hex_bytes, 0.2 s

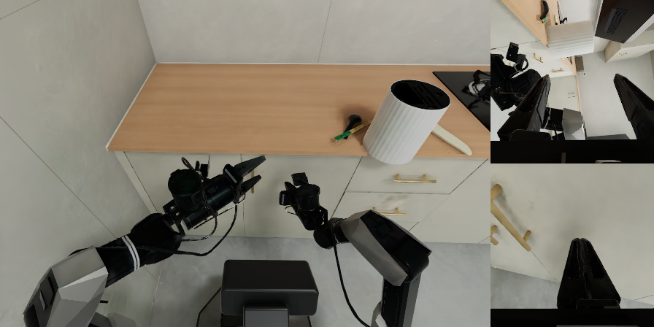R 139 674 501, -22 33 92, 97 11 20, 3. L 25 422 355, 79 0 61, 9 -99 -11, 74. Camera 753, -1 75 66, 100 1 0

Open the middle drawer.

7759457CA7B37F0925F318008008008008008004B6
